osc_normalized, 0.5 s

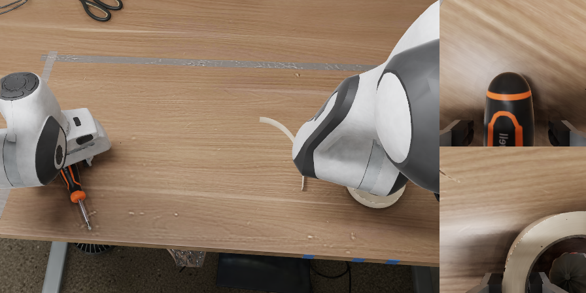R 429 -235 26, 0 -1 -100, -9 -100 1, 20. L 415 357 22, 0 0 -100, 48 -88 0, 65. Camera -7 19 869, 50 2 -86, 5 -100 0

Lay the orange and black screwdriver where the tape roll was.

[0.000, 0.000, 0.005, 0.000, 0.000, 0.000, 1.00, -0.003, 0.002, -0.005, -0.002, 0.001, 0.008, 1.00]
